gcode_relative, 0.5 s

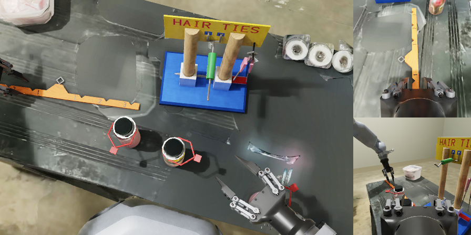R 279 -101 269, 49 82 -29, 85 -52 -1, 58. L 378 447 54, 6 -50 -86, -99 -12 0, 35. Camera 165 -23 1134, 21 6 -98, 26 -97 0

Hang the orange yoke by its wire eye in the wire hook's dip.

T1 G91 G1 X0.0 Y0.0 Z0.0 A0.0 B0.0 C0.0 S58.4
T2 G91 G1 X2.2 Y-5.7 Z-8.5 A0.0 B0.0 C0.0 S36.2
